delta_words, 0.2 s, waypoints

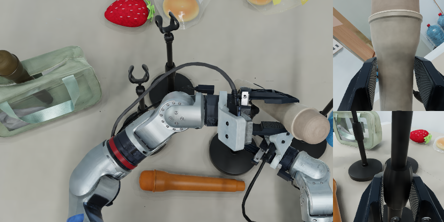R 144 782 286, -81 11 58, 58 5 81, 24. L 190 571 233, 99 -8 -10, -1 70 -72, 38. Camera 903, 0 92 38, 100 0 0

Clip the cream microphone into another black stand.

R left 1 up 2 near 1 tipaway 1 close 24 L left 6 down 20 away 15 tipnear 1 tipleft 1 close 38
